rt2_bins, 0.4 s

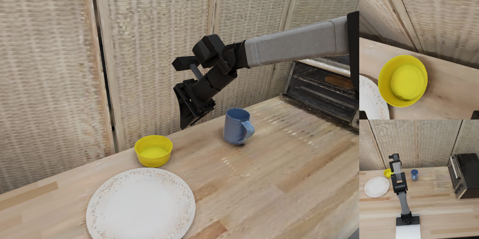R 470 122 127, 53 36 -76, 35 -92 -19, 39. Camera -2 468 497, 71 -48 -52, -55 -84 2

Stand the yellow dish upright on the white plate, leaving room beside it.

0 135 130 124 129 127 127 95
